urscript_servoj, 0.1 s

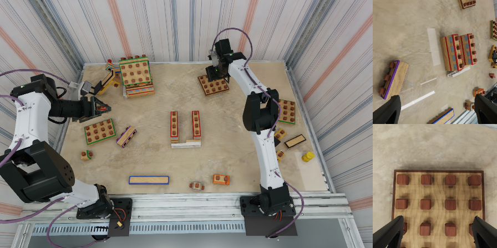R joints 15 147 138 -49 -1 -2, 599 -148 73, 50 15 -86, 29 -96 0, 62. L joints 22 88 78 -76 48 22, 302 295 217, 34 -66 -67, -15 -74 65, 69. Camera -113 -6 845, 49 0 -87, -2 -100 -1
servoj([0.2643, 2.5650, 2.4047, -0.8637, -0.0196, -0.0379]) # right
rq_move(81) # right
servoj([0.3912, 1.5366, 1.3672, -1.3299, 0.8412, 0.3854]) # left
rq_move(60) # left

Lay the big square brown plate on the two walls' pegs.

servoj([0.2646, 2.6284, 2.4197, -0.8328, -0.0098, -0.0333]) # right
rq_move(77) # right
rq_move(59) # left
